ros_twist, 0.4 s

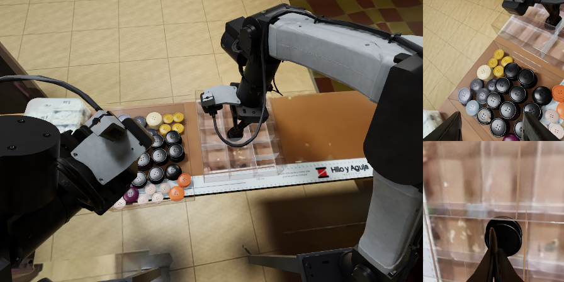R 330 -82 53, -22 15 -96, 98 1 -22, 4. L 229 141 205, 69 -36 -63, -67 -63 -38, 47. Camera 68 40 558, 41 -10 -91, -12 -99 5

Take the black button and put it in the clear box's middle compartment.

right_twist: {linear: {x: 0.000, y: -0.001, z: -0.001}, angular: {x: 0.02, y: 0.00, z: -0.01}}
right_gripper: {position: 0.019}
left_twist: {linear: {x: 0.000, y: 0.000, z: 0.000}, angular: {x: 0.00, y: 0.00, z: 0.00}}
left_gripper: {position: 0.047}
